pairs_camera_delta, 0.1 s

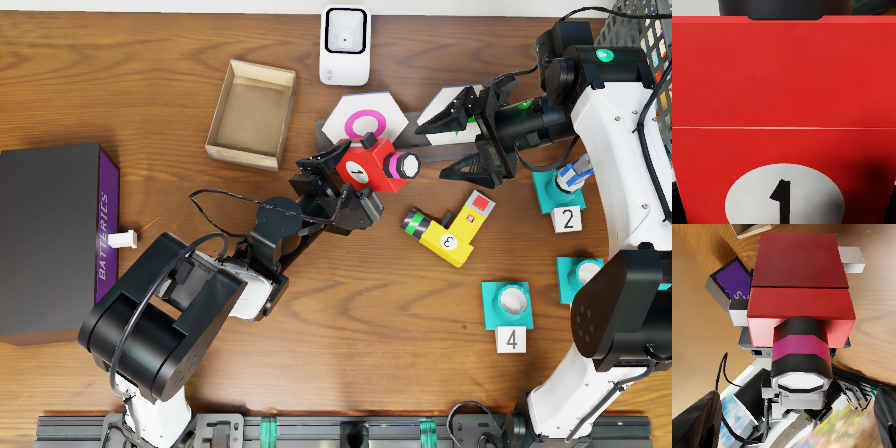R 132 -96 740, -82 19 54, 49 71 49, 70. L 30 -81 836, 64 -67 37, 49 73 47, 76. Camera 900, 2 -33 -94

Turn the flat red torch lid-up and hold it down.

R: position x=-18 y=+14 z=+12 rotation rx=-1.8 ry=-0.1 rz=-0.7 grip=-1 | L: grip=-41
